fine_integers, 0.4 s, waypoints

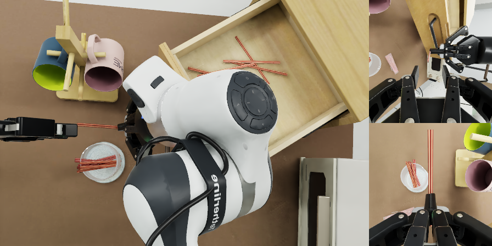R 609 -88 321, -4 47 -88, 100 4 -3, 3. L 592 7 366, 5 -86 -51, 3 -51 86, 44. Camera 553 -140 1010, 10 -8 -99, 5 -99 9
60869,-8825,32088,-19056,-19660,-4410,278,59175,700,36564,21027,635,399,4437

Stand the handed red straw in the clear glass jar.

60392,-8413,32996,-18715,-19825,-4870,2,59753,-758,35895,20917,630,352,4479
